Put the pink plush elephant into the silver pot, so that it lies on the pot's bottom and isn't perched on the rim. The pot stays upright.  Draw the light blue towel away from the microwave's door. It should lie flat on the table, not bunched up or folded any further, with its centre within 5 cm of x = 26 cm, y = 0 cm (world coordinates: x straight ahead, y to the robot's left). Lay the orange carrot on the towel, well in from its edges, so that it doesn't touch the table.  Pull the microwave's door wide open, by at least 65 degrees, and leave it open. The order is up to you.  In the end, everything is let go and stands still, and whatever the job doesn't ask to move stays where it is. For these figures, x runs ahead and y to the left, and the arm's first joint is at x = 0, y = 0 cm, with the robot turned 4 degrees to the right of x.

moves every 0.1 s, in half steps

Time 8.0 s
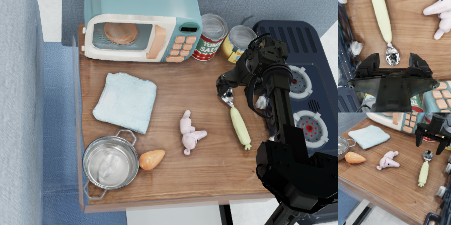C561 R572673350500600505401500490052

R498486499
R502472494
R481474474492524504500
R463480456490546507500
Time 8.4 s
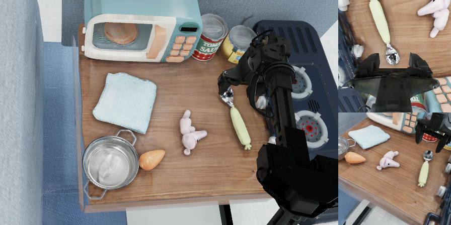C561 R571669348499600503400499501052

R436488434485562511500
R415496417479574515500
R405498412478576516500
R405496412479574515500
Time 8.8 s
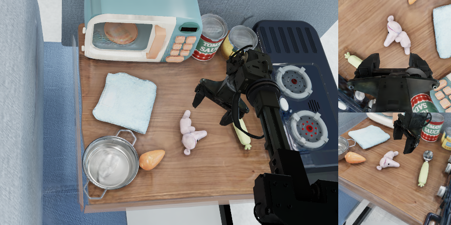C561 R555669333489599493417495555052

R408496412478574514500
R410496413479574515500
R420506423482566514500
R430516433486558512500
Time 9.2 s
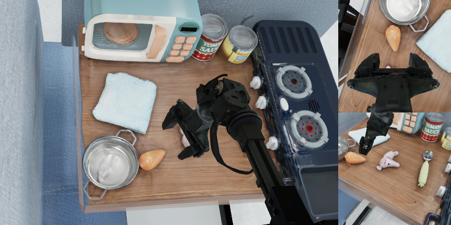C561 R539670317475596489457500590052

R458528460493532507500
R481534479498506503500
R496522492
R499510494
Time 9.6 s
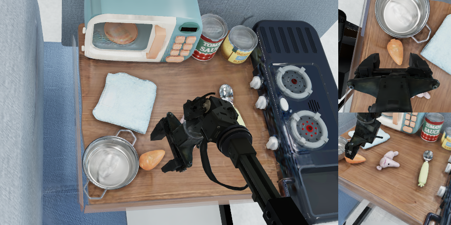C561 R535673314472596490465499594052

R500506497
R500506497
R500504497
R500502497
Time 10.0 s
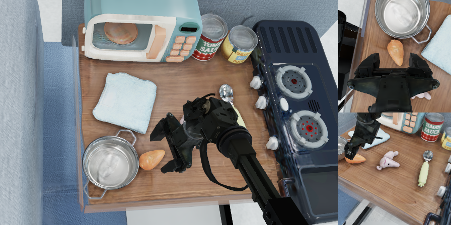C561 R534673314472595490465499594052

hold
hold
R496512499
R488522499
R484538496
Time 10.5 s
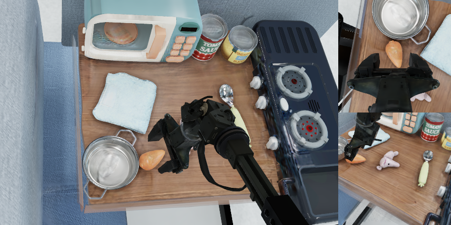C561 R534675314471595492466498594052

R480548490
R484542491
R489532492
R494518495498498499460
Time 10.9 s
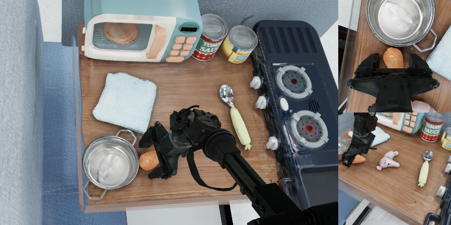C561 R531683313471595491468499595045

R498508496498498499460
R498502499500498500462
R498502499500498500468
R500502497500498500468
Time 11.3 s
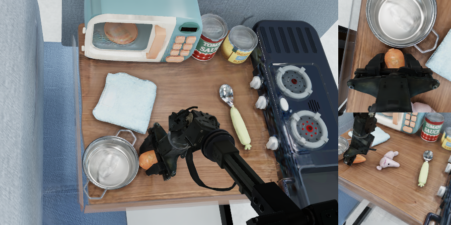C561 R530683313471595491467499595033

R500500500500498500468
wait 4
R504486501
R509470501
R507440507
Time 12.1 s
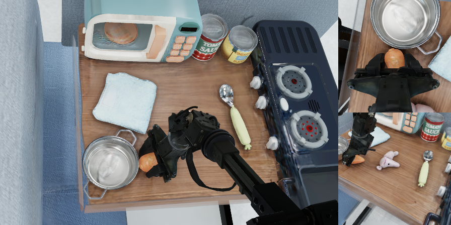C561 R530682311471595487465502594033

R505416514
R488430551507492500490
R473458579506480499490
R460482604501470498490
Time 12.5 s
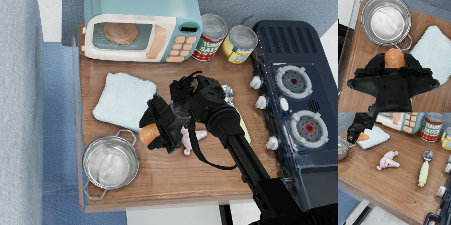C561 R527669323471595489458498591033

R450502617497466498490
R453518607497466498490
R461528588497472498490
R481538548497484498490
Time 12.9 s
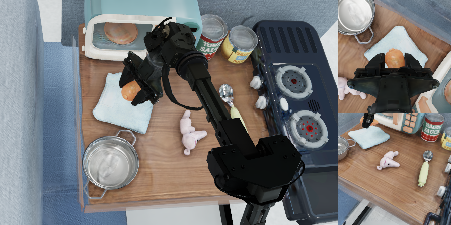C561 R518671342474595483440498580033

R493540520
R501522506
R503506507
R502500504
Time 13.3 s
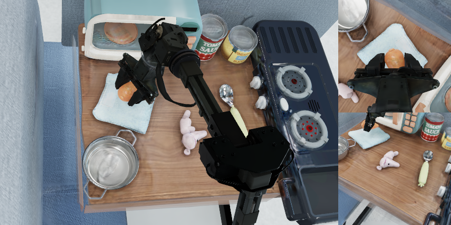C561 R518675343475595481439500579033

R502498504
R502498504
R504496505
R503498502
hold
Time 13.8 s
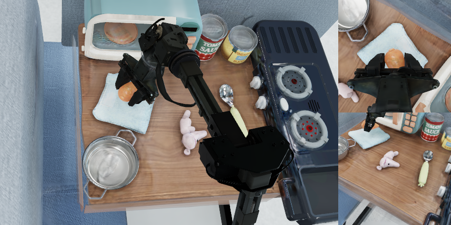C561 R518676343476595481438500579033

hold
R493502500
R488510496
R485520494
R485528494
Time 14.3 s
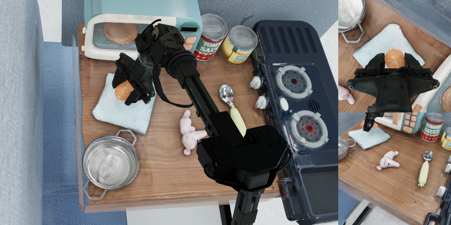C561 R516676344475595483438498578033

R491530491
R496526495
R498514496497502500514
R498508496497502500513
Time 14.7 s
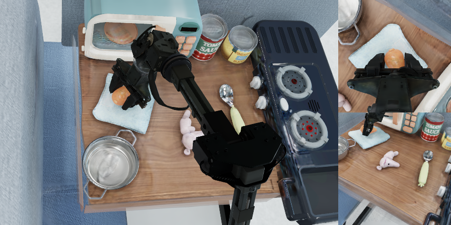C561 R516681343476596483438499579039

R499504494497502500511
R498502496
R498502496
R498502496
R500504497
hold
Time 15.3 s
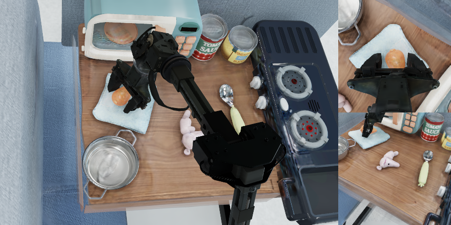C561 R516681343476595482438499579044

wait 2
R497488500
R498478503
R500452503
R500428503
R524434498507480497500
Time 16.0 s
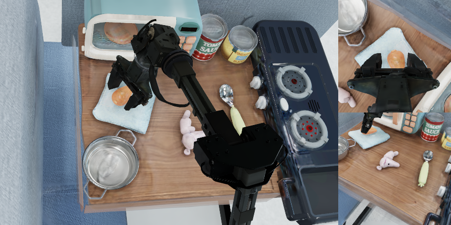C561 R516675342477595479436501577044

R548438495516462494500
R583462488521442491500
R603482480524430490500
R620492480525430489500
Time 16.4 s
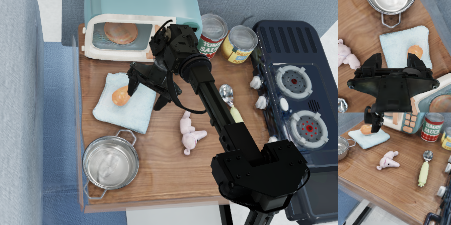C561 R529670338491598485407497537044

R624488486527430490500
R610496488524438490500
R595510487523446492500
R563522491514472495500
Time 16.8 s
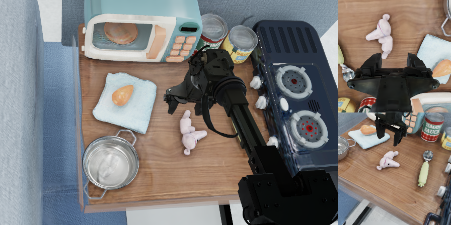C561 R547672336499600498400499493044

R533528495505496496500
R517516500
R511506498
R509498501
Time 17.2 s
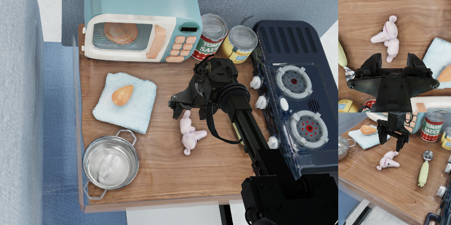C561 R549675335500600500400500492044

R509498501
R509498501
R509498501
R509498501
R507498500
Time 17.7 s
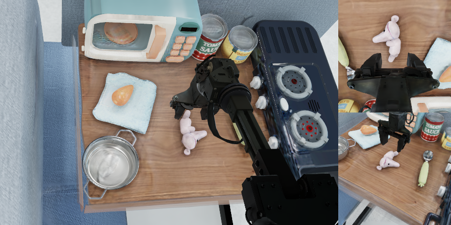C561 R550675335500600500400500492044

hold
hold
hold
R500512500
R498522499
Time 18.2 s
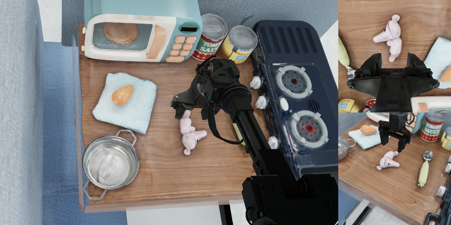C561 R550675336500600502400500492044

R498536499
R500548497
R498544496
R498534496
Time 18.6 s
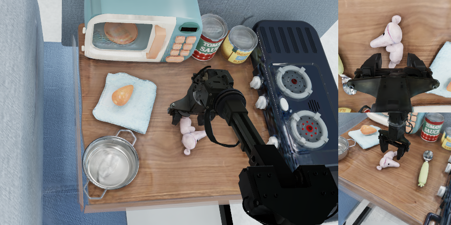C561 R550683336500600502400500492044

R498518499497500500494
R498506499497500500494
R497502500499500502488
R497500500500500500488
